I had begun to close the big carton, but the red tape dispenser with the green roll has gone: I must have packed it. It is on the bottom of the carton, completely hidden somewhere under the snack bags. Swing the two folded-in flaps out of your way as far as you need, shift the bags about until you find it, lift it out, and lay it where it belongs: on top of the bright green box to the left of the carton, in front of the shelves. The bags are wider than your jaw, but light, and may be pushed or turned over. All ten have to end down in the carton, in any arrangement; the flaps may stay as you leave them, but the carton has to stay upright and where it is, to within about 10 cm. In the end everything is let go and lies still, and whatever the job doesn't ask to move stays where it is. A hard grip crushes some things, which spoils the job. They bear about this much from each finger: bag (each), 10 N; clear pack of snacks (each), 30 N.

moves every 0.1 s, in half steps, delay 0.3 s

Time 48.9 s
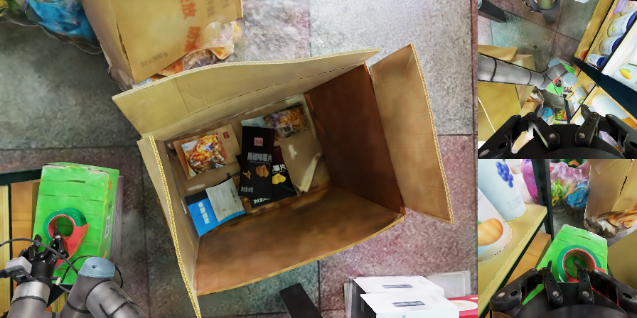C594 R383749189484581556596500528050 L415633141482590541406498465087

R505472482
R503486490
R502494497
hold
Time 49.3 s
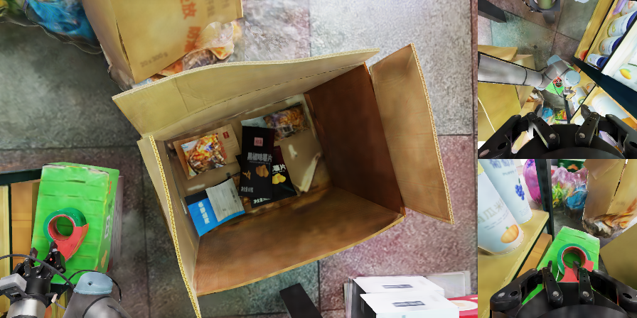C594 R385740183484581556596500528050 L415633141482590541406498465087

hold
hold
hold
hold
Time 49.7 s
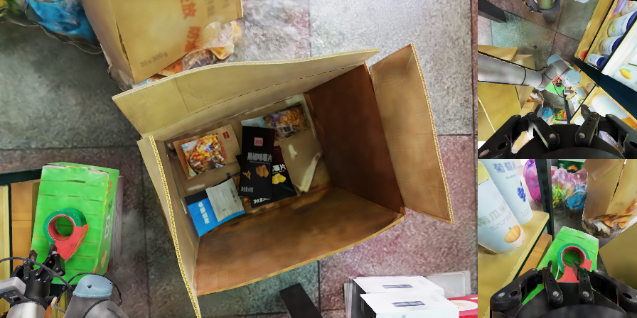C594 R385739182484581556596500528050 L415633141482590541406498465087

hold
hold
hold
hold
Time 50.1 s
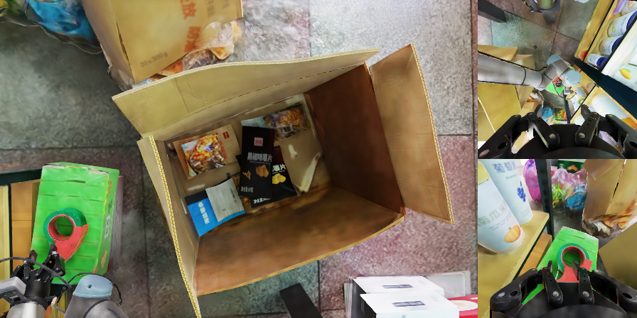C594 R385739182484581557596500528050 L415633141482590541406498465087

hold
hold
hold
hold
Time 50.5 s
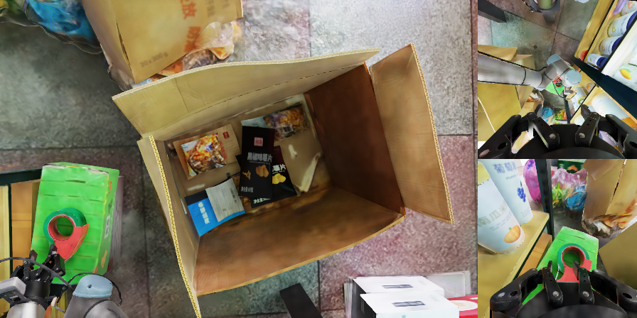C594 R385739182484581557596500528050 L415633141482590541406498465087

hold
hold
hold
hold
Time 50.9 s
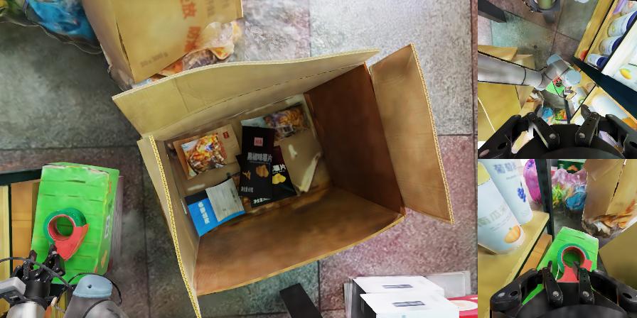C594 R385739182484581557596500528050 L415633141482590541406498465087

done
